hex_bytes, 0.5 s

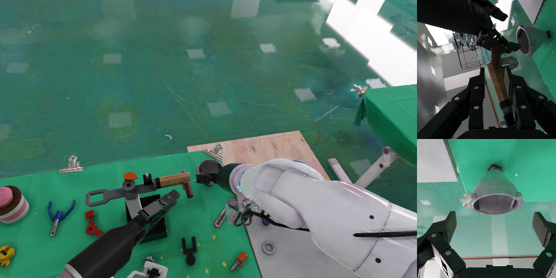R 74 645 424, -16 80 58, -98 -4 -21, 96. L -43 544 284, 59 22 78, -27 96 -7, 26. Camera 763, 6 75 65, 100 -7 0

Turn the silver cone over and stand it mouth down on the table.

78B8038C687D7AE8070008008008008037FA802B6D
